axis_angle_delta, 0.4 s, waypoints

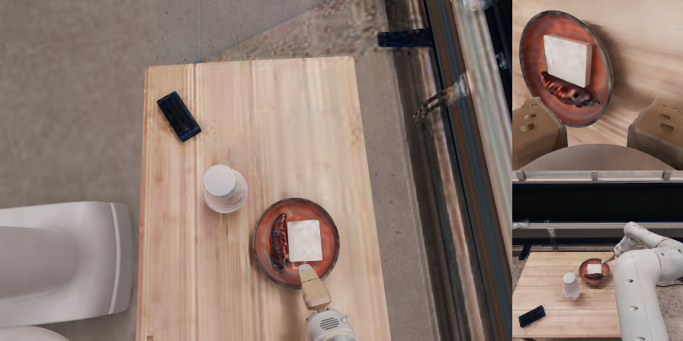R 689 -133 97, -11 48 -87, 9 -87 -49, 120. Camera 589 -23 810, 3 23 -97, 99 -10 0

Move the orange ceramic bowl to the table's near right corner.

position: 1.8 -0.7 0.2; rotation: -0.49 -0.55 0.67 7.4; gripper: 12.0
